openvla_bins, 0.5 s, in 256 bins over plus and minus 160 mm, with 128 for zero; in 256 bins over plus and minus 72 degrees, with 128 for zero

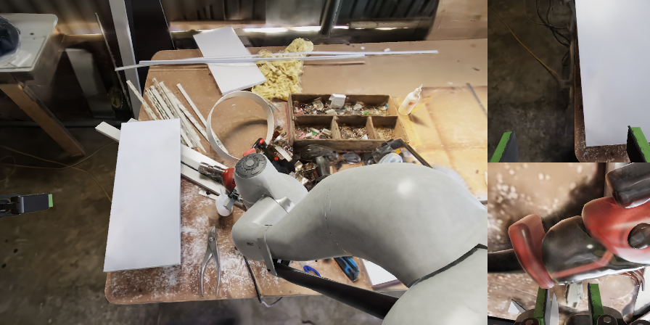R 83 200 859, 20 57 80, 49 -76 42, 34. L -410 73 537, -2 3 100, 100 -6 3, 88. Camera 886, 0 -48 -88

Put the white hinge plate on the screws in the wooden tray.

130 134 137 128 128 128 99 128 128 128 128 128 128 255
